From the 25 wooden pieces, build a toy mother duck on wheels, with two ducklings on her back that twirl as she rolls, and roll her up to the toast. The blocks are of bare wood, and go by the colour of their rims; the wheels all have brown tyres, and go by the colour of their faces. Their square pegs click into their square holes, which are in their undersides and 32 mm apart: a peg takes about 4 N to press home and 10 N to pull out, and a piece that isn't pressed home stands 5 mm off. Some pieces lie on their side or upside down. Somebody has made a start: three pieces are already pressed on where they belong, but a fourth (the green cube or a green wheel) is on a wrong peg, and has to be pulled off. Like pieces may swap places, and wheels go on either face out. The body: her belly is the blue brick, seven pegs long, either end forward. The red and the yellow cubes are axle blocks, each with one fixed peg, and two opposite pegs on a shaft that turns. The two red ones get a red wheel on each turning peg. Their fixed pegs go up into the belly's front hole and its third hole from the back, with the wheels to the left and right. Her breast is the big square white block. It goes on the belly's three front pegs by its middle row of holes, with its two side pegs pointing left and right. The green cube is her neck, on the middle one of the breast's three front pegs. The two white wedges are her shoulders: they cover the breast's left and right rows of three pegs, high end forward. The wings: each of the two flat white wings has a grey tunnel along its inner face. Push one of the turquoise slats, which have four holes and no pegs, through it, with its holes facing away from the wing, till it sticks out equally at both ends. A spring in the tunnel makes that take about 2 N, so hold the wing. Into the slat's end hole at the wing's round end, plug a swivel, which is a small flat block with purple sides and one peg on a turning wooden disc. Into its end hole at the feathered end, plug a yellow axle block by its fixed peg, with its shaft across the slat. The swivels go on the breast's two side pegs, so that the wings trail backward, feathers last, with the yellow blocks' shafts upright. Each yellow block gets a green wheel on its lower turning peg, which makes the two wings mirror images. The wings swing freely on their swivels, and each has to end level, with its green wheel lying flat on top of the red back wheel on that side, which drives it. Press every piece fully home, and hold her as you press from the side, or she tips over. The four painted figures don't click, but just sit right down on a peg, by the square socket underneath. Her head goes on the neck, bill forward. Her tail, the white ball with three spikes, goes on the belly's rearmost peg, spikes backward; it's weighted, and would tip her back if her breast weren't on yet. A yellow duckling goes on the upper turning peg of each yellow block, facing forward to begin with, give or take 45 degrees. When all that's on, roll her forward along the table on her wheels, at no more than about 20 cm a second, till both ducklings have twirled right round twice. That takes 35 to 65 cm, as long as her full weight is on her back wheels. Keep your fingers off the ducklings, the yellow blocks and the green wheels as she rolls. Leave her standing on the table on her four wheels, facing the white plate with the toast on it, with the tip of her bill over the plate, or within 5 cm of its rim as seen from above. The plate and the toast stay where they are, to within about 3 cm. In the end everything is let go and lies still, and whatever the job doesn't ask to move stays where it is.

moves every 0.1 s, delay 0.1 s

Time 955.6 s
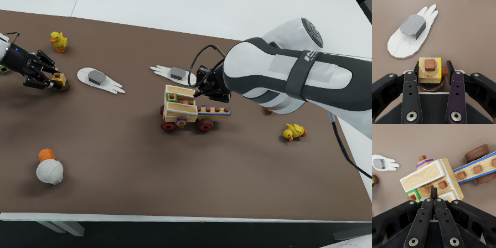C556 R532640366454587521579550465000e603538253 L427671389574567503505499400044e394554294

L498529502
L498522502500499502490
L499515501
L499508501500500501490
L500501501
L500501501500500500516
L500501500500500500516
L500501500500500500516
L500501500500500500512
